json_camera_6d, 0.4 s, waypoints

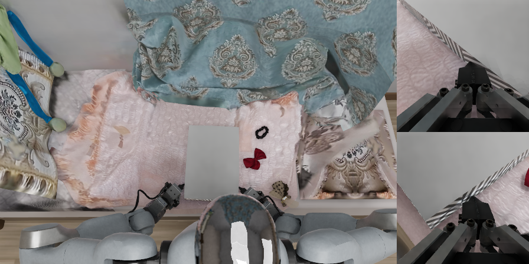R 177 241 1427, -48 -36 80, 71 -69 12, 0. L -64 227 1434, 51 -36 79, 71 70 -14, 0. Camera 1427, -1 -39 -92
{"right": {"position": [0.177, 0.241, 1.427], "rotation": [-0.509, -0.631, -0.585, 0.714, -0.689, 0.122], "gripper": 0.000}, "left": {"position": [-0.064, 0.227, 1.434], "rotation": [0.497, -0.623, -0.604, 0.706, 0.695, -0.137], "gripper": 0.000}}

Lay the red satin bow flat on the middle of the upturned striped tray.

{"right": {"position": [0.204, 0.213, 1.382], "rotation": [-0.466, -0.686, -0.558, 0.777, -0.620, 0.112], "gripper": 0.013}, "left": {"position": [-0.090, 0.207, 1.381], "rotation": [0.490, -0.625, -0.608, 0.703, 0.696, -0.150], "gripper": 0.015}}
